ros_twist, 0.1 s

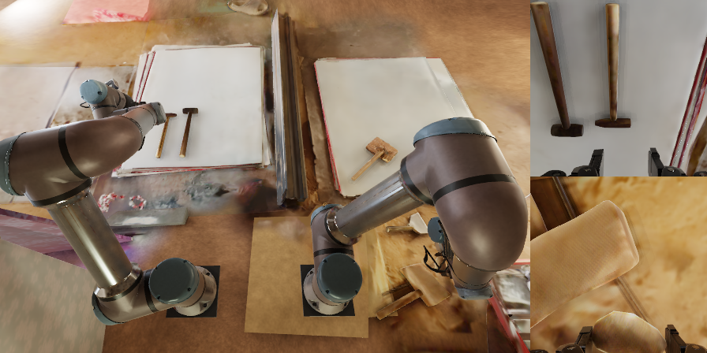R 84 -655 45, -15 1 -99, 99 -8 -15, 66. L 713 515 218, 56 0 -83, 0 100 0, 42. Camera -133 -41 1069, 51 2 -86, -1 -100 -2

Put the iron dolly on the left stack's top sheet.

right_twist: {linear: {x: 0.000, y: 0.000, z: 0.059}, angular: {x: 0.00, y: 0.00, z: 0.00}}
right_gripper: {position: 0.026}
left_twist: {linear: {x: 0.000, y: 0.000, z: 0.000}, angular: {x: 0.00, y: 0.00, z: 0.00}}
left_gripper: {position: 0.042}
